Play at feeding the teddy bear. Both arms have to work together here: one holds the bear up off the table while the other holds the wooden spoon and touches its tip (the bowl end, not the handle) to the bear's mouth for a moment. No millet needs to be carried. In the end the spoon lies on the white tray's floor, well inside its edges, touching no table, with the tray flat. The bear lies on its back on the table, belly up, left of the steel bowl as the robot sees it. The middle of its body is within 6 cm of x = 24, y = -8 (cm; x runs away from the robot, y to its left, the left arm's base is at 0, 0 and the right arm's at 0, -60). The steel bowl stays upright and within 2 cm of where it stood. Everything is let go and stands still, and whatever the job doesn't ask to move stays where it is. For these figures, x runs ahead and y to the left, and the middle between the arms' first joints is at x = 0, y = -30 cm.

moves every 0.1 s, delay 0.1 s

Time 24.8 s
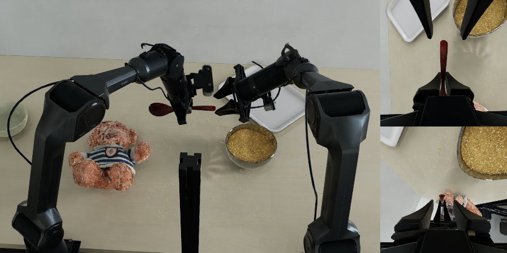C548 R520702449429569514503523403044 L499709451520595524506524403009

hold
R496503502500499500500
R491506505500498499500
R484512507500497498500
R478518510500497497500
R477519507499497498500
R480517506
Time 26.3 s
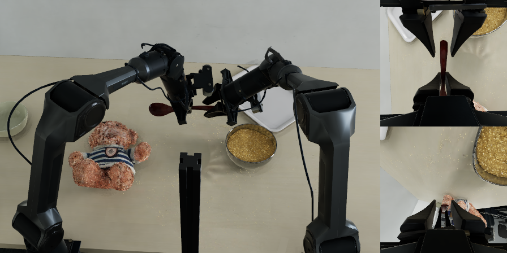C548 R512709452431571512506522403032 L499709452520595525506524403009

R496501501500499501492
R497500500500499500492
R498499500500500500492
R499499500500500500492
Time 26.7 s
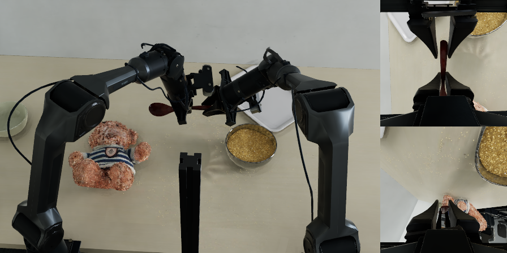C548 R512710452431571512507522403020 L499709452520595525506524403009

R499500500500500500492
R500500500500500500493
R500500500500500500494 L500501498
R500500500500500500495
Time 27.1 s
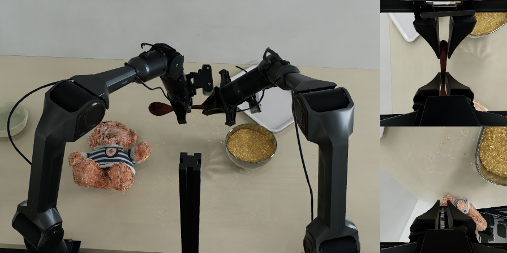C548 R511710452431571511507522403015 L499709452519595525506525403009

R500500500500500500495
R500500500500500500506
hold
hold
hold
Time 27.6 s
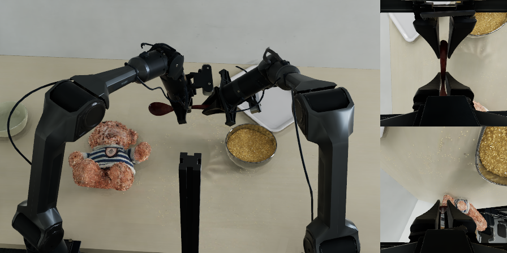C548 R511710452431571511507522403015 L499709452519595525506524403009

hold
L500500499500500500527
L500500499500500500527
L500500500500500500516
L499499502
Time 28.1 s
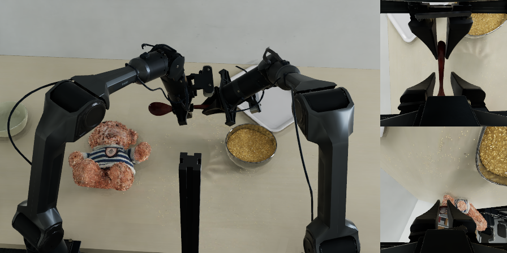C548 R511710452431571511507522403015 L499710451520595524506524403035

L499498502
L499498502
L499499502
L499499502
L499499502
L498493500
L497487499
L494476496
L491466493501500499500
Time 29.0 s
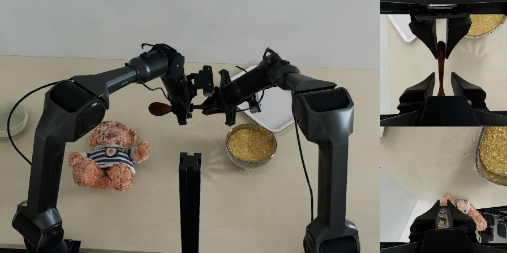C548 R511710452431571511507522403015 L499708451519595524506524403035

R507503506499504500500 L489463493502500498527
R515506511497508501500 L489466493502500498527
R533512523495517502500 L490471494502500497534
R551518534492525502500 L491476493502500496522
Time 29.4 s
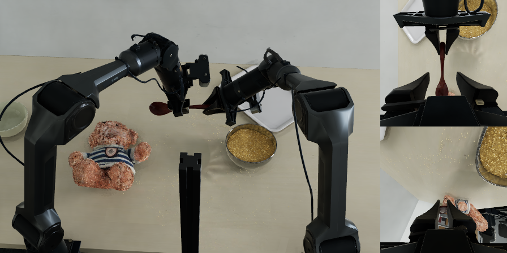C548 R513711453431571513504521402015 L497698449522594527506526404066

R563523538491530503500 L495484494502501495523
R568525538491532503500 L499491494501502495514
R569524535491532504500 L503497497501502495511
R569524531491532504500 L504499498501501496505
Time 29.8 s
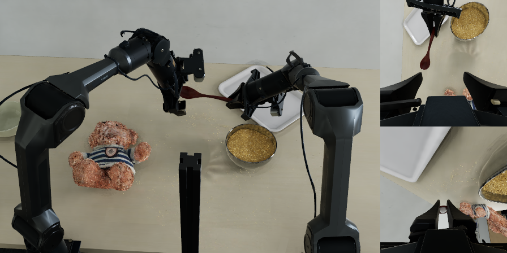C548 R532717466436571529472513405015 L495693447526592528505528404096

R568524528492532505500 L503499499
R567523527493531504500 L501498500
R560522522495527504500 L501498500
R553522518496524504500 L500498500
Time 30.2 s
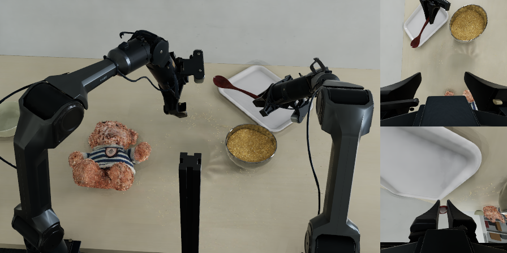C548 R553725475445572543442504419015 L496693447528592528505528404099

R541520513497518503500 L500498500
R531519510498514502500
R520516506499508501500
R512514504500505501500
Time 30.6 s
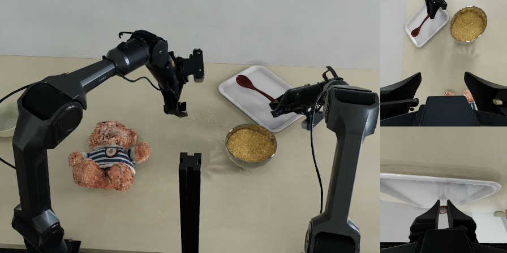C548 R565733479452572550427499432015 L496693447529591529505528404099

R507509503
R505506502
R504505501
R505504500
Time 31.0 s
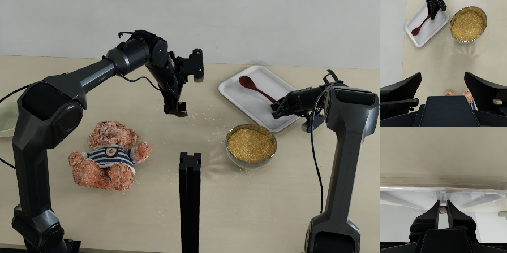C548 R566735480453571552425499434015 L496693447529591529505528404099

R505504499
R505504499
R505504499
R505504499
R504504499
R503504499
R502503499
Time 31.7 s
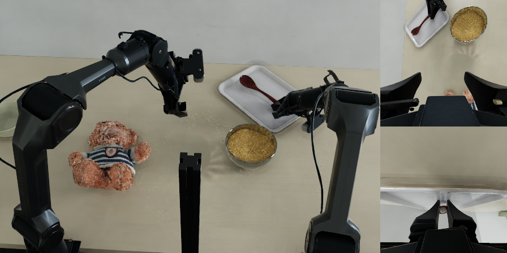C548 R567735480453571552425499434015 L496693447529591529505528404099

R501503499
R501503499
R501503499
R501503499
R501503499
R501502499
R501502499
R500502499
R500502499
R500502499
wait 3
R500501499499500500515
R500501499499500500515
R499501499499500500509
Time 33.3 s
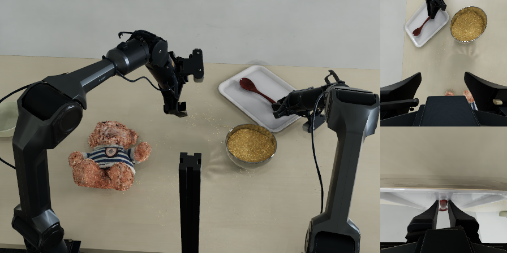C548 R568735481454571553424499435024 L496693447529591529505528404099

R496502498
R496502498
R496501498
R496501498
R496501499
R498496497
R499490496
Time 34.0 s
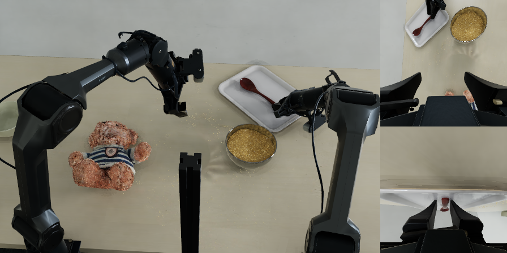C548 R568735481454571553423499436029 L496693447529591529505528404099

R501480493500499499505
R503469490501499498505
R503464491501500498527
R501458495503501498525
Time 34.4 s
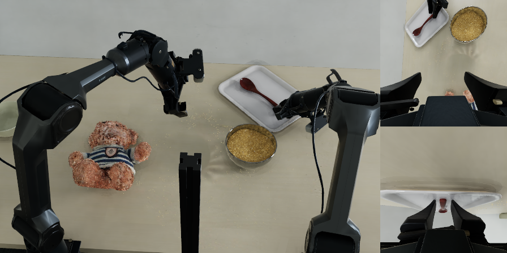C548 R570734477456575550424499434040 L496693447529591529505528404099

R499457499504502498534
R498460500505502497523
R497464501505502497525
R496467502505502498515
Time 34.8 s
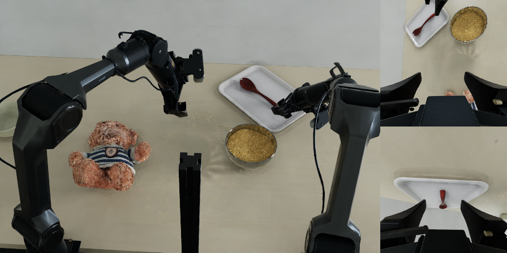C548 R571727475460576550424502436083 L496693447529591529505528404099

R496471503505501499511
R496474504505501499505
R495476504505501500500
R495477505504501501500
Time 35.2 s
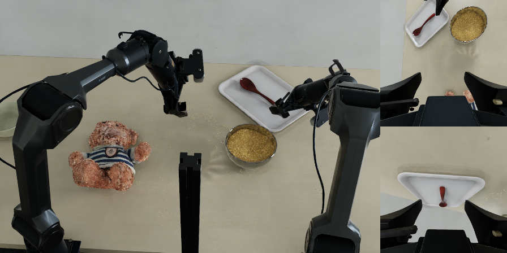C548 R571725475462577551423504436098 L496693447529591529505528404099

R496478505504500501500
R496478505505500501500
R496477506505500501500
R496480506504500501500
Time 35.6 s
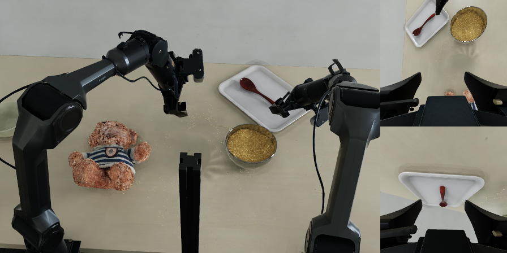C548 R571723475463577552423505437098 L496693447529591529505528404099

R497486504503500501500
R498492503
R498496501
R499498501
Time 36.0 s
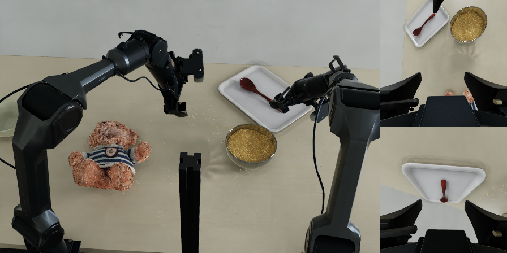C548 R570720476463575554423507437098 L496693447529591529505528404099

hold
hold
hold
hold
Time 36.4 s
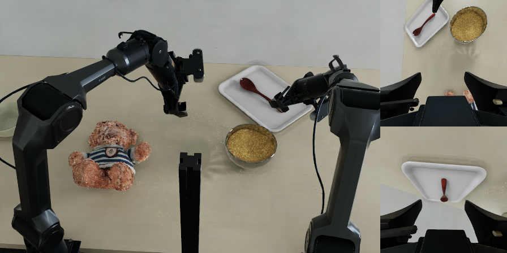C548 R570719476463575554423507437098 L496693447529591529505528404099

hold
hold
hold
hold
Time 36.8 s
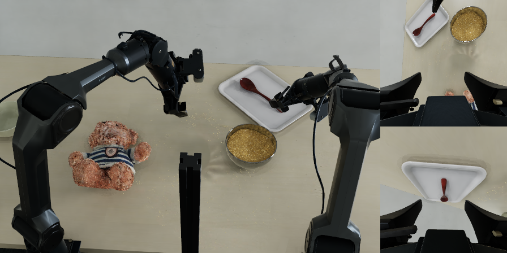C548 R570719476462575554423507437098 L496693447529591529505528404099

hold
hold
hold
hold
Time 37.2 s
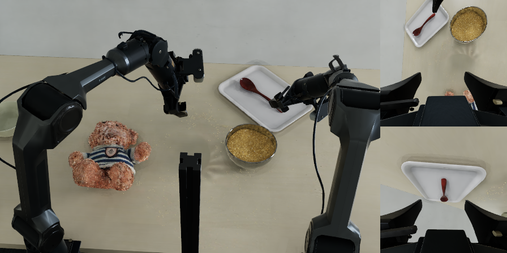C548 R570719476462575554423507437098 L496693447529591529505528404099

done
